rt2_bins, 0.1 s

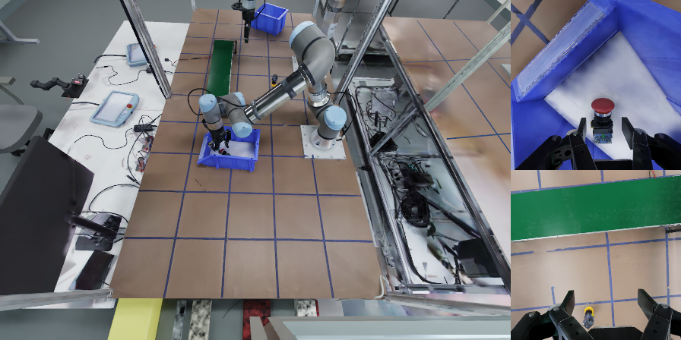R 483 -208 288, 5 -1 -100, -6 -100 0, 87. L 595 495 81, -13 12 -98, -70 -72 0, 54. Camera 446 1133 1019, -3 -48 -88, -100 -1 4

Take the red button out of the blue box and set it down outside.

0 128 128 128 128 128 128 0 128 128 127 128 128 128 98
